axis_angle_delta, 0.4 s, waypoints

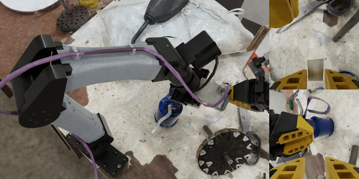R 292 -10 182, -26 78 -57, 44 -43 -79, 21. L 266 57 148, 38 -39 -84, -93 -13 -36, 18. Camera -110 0 729, 42 32 -85, 61 -79 0

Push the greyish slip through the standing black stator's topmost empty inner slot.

right position: -0.7 0.8 -0.5; rotation: 0.58 0.76 -0.29 2.4; gripper: 2.0
left position: 0.3 -0.7 1.4; rotation: -0.73 -0.64 -0.24 3.3; gripper: 1.5
